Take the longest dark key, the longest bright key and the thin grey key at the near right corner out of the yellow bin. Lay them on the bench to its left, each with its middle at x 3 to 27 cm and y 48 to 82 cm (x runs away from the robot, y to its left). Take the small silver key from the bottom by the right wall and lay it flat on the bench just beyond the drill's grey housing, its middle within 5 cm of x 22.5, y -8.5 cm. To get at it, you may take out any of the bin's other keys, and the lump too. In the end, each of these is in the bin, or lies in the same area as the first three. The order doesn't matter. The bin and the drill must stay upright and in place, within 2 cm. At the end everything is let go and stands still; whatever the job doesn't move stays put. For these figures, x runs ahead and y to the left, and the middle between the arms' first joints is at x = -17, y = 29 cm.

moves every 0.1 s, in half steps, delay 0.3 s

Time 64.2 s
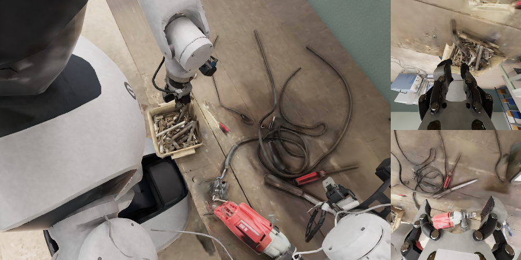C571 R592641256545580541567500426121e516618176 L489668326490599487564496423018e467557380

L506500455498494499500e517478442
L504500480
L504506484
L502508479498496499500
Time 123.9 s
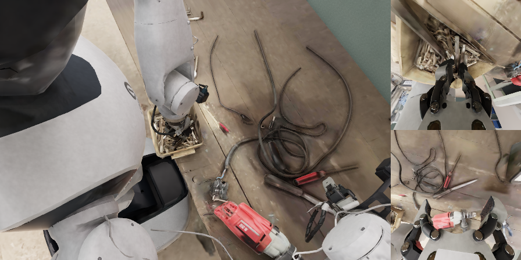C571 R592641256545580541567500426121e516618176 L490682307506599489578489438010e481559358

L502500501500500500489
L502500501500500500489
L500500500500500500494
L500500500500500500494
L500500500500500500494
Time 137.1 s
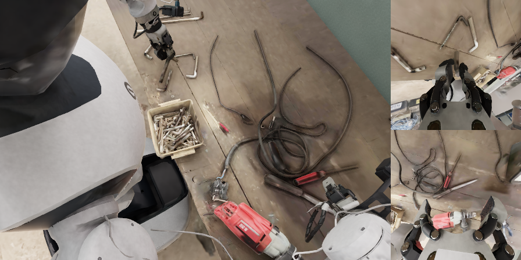C571 R592641256545580541567500426121e516618176 L481679375537589474573454450011e408571406

L503510499
L502510501
L502508501
hold
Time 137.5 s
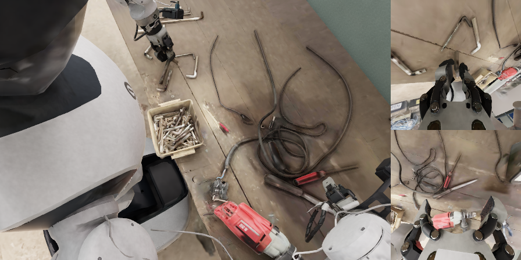C571 R592641256545580541567500426121e516618176 L481681375537589473573454450011e408572407

hold
hold
hold
hold
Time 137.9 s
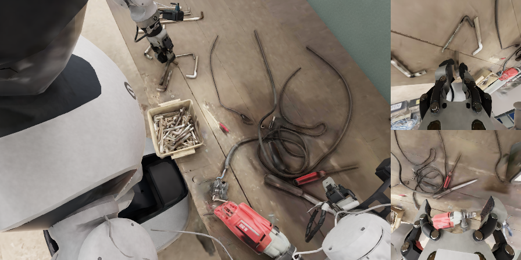C571 R592641256545580541567500426121e516618176 L481683375537589473574454450011e409573407

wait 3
L500500500500500500514
L500500500500500500507
L500500500500500500505
hold
hold
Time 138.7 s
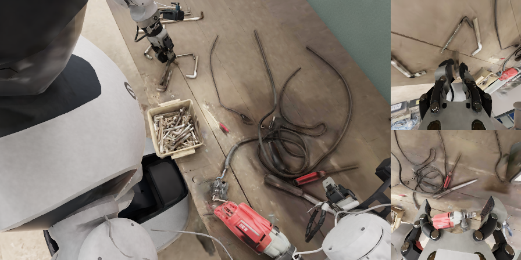C571 R592641256545580541567500426121e516618176 L481682375537589473573454450020e409573408

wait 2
L500470500
L501442498
L514430467500498504500
L521432437503496510500
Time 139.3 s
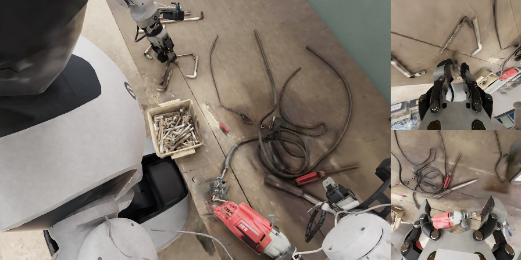C571 R592641256545580541567500426121e516618176 L481681375537589473574454450018e408572407

L527458423501500509500
L523488423500502511500
L518504425501500513500
L510506450501502509500
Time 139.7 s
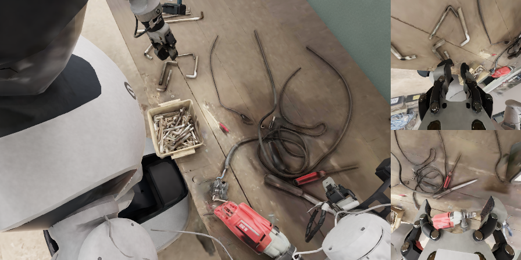C571 R592641256545580541567500426121e516618176 L484669367534591475577458453018e409568405

L503506450501502509500
L504504437500498511500
L506502422502500512500
L502502449501502507500
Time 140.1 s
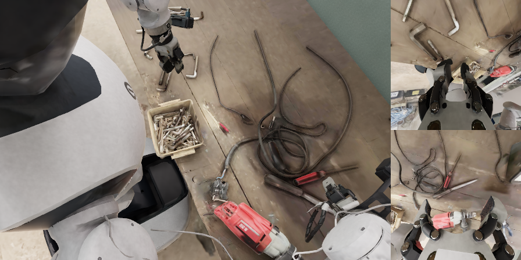C571 R592641256545580541567500426121e516618176 L488669354527593475582464455018e426565405

L497502449501502507500e551502486
L491504438500498511500
L489504422500500511500
L493502449500500506500
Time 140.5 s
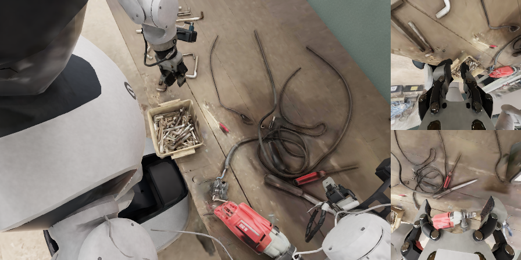C571 R592641256545580541567500426121e516618176 L489669343522595476584469455018e439562402

L487502452500502506500
L483504446501498509500
L483504441501500507500
L487504452502502505500
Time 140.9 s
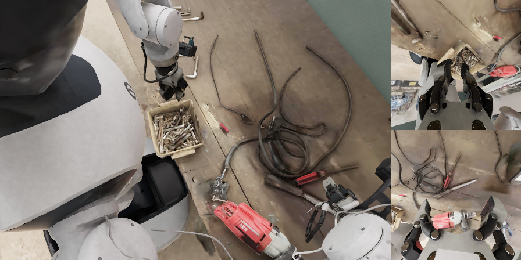C571 R592641256545580541567500426121e516618176 L488669331517596476586474457018e450562397

L490502472
L495510481499502502500e520512493
L496516483
L496518483500500504500
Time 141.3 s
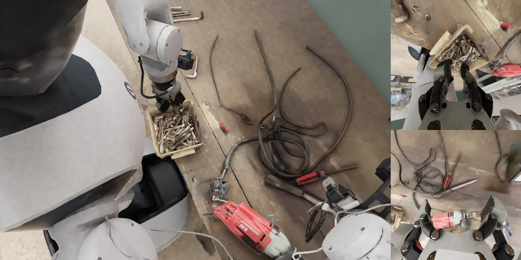C571 R592641256545580541567500426121e516618176 L485669321513597477588478457018e460562391

L497514486
L498510488
L496510490
L497510492
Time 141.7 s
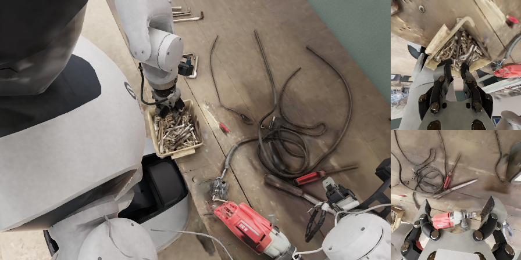C571 R592641256545580541567500426121e516618176 L485672318511597477588480458018e463563389

L497510492
L497508492
L496506494
L499504497
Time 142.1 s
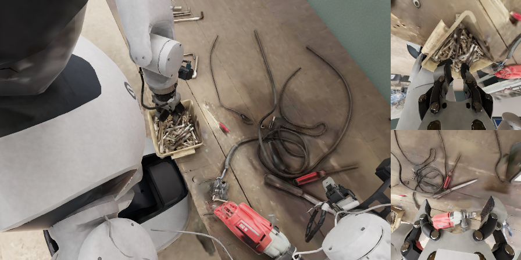C571 R592641256545580541567500426121e516618176 L485674316511597477588480458018e466565388

hold
hold
hold
hold
